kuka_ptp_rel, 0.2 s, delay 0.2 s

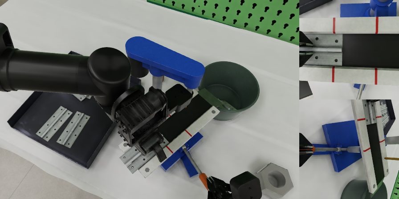R joints 11 -45 11 -123 -23 42 27, 409 -181 120, 49 59 -64, 77 -64 0, 0. L joints -74 23 -91 -84 157 49 79, 401 14 164, 0 0 -100, -38 -93 0, 7. Camera 216 -96 772, 46 23 -86, 45 -89 0

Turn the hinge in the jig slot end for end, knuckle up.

L: PTP_REL {A1 -0.37, A2 0.00, A3 0.18, A4 -0.40, A5 0.95, A6 -0.14, A7 0.86}
L: GRIP(0.0)
